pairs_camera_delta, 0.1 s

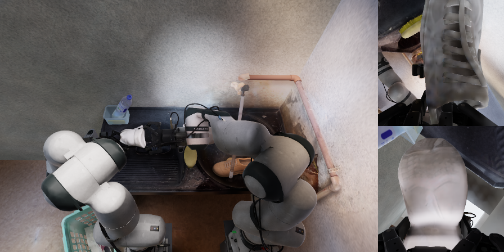R -232 57 1038, -100 4 8, 4 100 2, 86. L -254 79 1001, 100 -8 5, -8 -100 -1, 25. Camera 1102, -1 -55 -84

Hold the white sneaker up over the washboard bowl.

R: position x=-2 y=+0 z=-1 rotation rx=+0.0 ry=-0.2 rz=+0.1 grip=-40 | L: position x=+4 y=-1 z=-1 rotation rx=-0.8 ry=-0.9 rz=+0.1 grip=-25
